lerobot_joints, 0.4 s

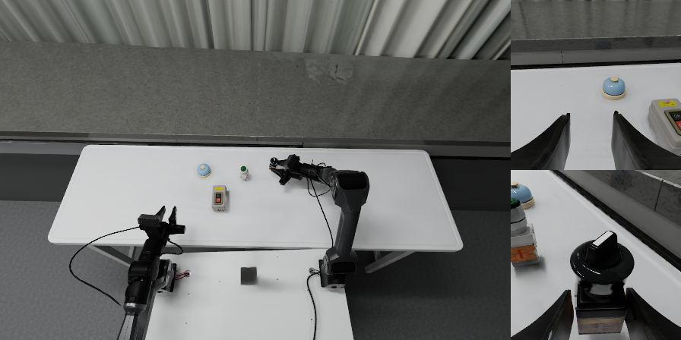R joints 4 120 -55 -68 -56 27, 418 -120 55, 51 78 -36, 84 -54 1, 32. L joints -3 8 0 -8 15 3, 186 267 165, 96 -10 -27, -11 -99 -2, 31. Camera -170 -17 1029, 51 -2 -86, -3 -100 0
{"right_j1.pos": 3.9, "right_j2.pos": 120.5, "right_j3.pos": -55.1, "right_j4.pos": -68.4, "right_j5.pos": -56.2, "right_j6.pos": 27.0, "right_grip.pos": 32, "left_j1.pos": -2.9, "left_j2.pos": 8.3, "left_j3.pos": -0.3, "left_j4.pos": -7.6, "left_j5.pos": 14.7, "left_j6.pos": 3.1, "left_grip.pos": 31}

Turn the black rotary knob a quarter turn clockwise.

{"right_j1.pos": 9.0, "right_j2.pos": 116.6, "right_j3.pos": -46.0, "right_j4.pos": -65.4, "right_j5.pos": -57.6, "right_j6.pos": 22.3, "right_grip.pos": 14, "left_j1.pos": -6.0, "left_j2.pos": 19.5, "left_j3.pos": -8.1, "left_j4.pos": -10.9, "left_j5.pos": 19.7, "left_j6.pos": 0.1, "left_grip.pos": 30}
